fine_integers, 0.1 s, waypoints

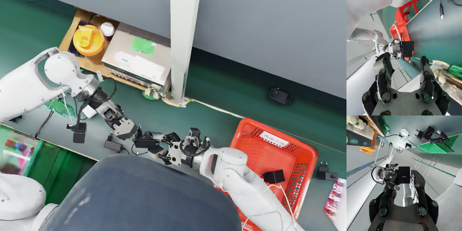R 234 69 183, 1 94 -35, -89 -16 -44, 30. L 246 146 221, -34 -80 -50, 35 39 -85, 68. Camera 192 -13 1002, 17 6 -98, 34 -94 0
23357,6947,18325,-17069,10383,7084,3025,24592,14641,22116,-7365,-25211,15014,6791

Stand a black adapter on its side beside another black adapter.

22584,8821,15396,-17282,11612,7309,0,25428,15967,22968,-7370,-25298,15022,6788
